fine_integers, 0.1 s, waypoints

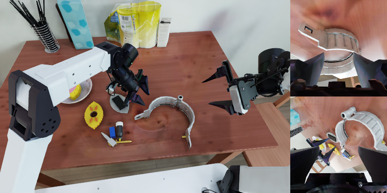R 278 -283 191, 41 62 -67, -70 -27 -67, 74. L 343 -78 96, -17 -52 -84, 90 -42 7, 51. Camera -35 -37 623, 59 -6 -80, -11 -99 0
27761,-28339,19147,-20113,11398,-697,7390,34266,-7847,9564,22998,14316,-6170,5053

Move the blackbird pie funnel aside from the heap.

27790,-28353,19137,-20031,11445,-780,7442,32650,-4154,8564,26209,10661,-5994,4996
